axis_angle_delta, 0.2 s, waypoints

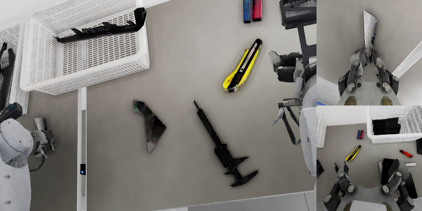R 457 -245 204, 81 13 -58, 15 -99 0, 121. L 312 443 14, 24 34 -91, 63 -77 -12, 18. Camera 161 -207 727, 32 38 -87, 12 -93 -36

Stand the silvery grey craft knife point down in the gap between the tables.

left position: -1.0 -0.3 1.9; rotation: -0.47 0.00 -0.88 0.4; gripper: 0.0
